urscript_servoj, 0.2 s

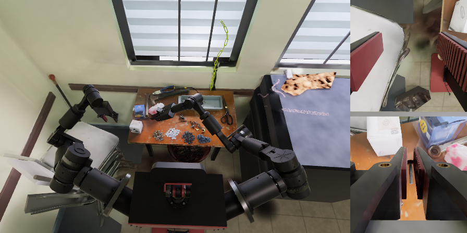R joints -44 99 81 -72 37 72 -31, 500 184 140, 19 65 -74, 96 -29 -1, 7. L joints 51 55 -80 -103 -57 116 -49, 455 451 166, 9 0 -100, -4 -100 0, 61. Camera -178 -2 1271, 52 3 -85, 3 -100 -1
servoj([-0.7680, 1.7305, 1.4214, -1.2593, 0.6378, 1.2530, -0.5493]) # right
rq_move(234) # right
servoj([0.8837, 0.9630, -1.3877, -1.7955, -0.9881, 2.0288, -0.8531]) # left
rq_move(72) # left

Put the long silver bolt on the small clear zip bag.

servoj([-0.6434, 1.8363, 1.4150, -1.0371, 0.6051, 1.1553, -0.5913]) # right
rq_move(255) # right
rq_move(70) # left
